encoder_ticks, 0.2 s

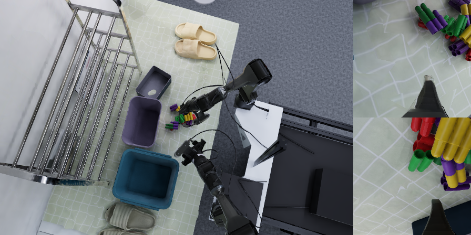R joints 39 89 -59 -23 56 -85, 286 -156 109, 37 -13 -92, 65 74 16, 45. L joints -49 74 -47 0 27 -30, 226 39 153, 40 -47 -79, -43 -85 30, 46. Camera 239 219 1309, 6 -25 -97, -97 -26 0
2497,3056,1379,1787,2684,1084,45,1493,2884,1514,2054,2356,1706,46

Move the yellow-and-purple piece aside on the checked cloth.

2558,3133,1308,1717,2763,952,45,1489,2877,1524,2067,2338,1684,45
